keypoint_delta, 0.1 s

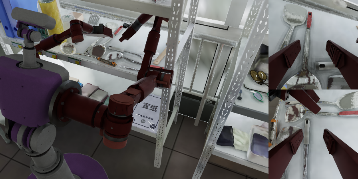R -65 785 1200, -59 77 25, 40 1 92, 43. L -165 805 1249, 45 65 62, 89 -22 -40, 52. Base. Head 0 46. Camera 867, 0 71 70, 100 0 0

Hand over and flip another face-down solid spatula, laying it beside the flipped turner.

R500500500498499496502500504 L505514491478516513467486519 E500500
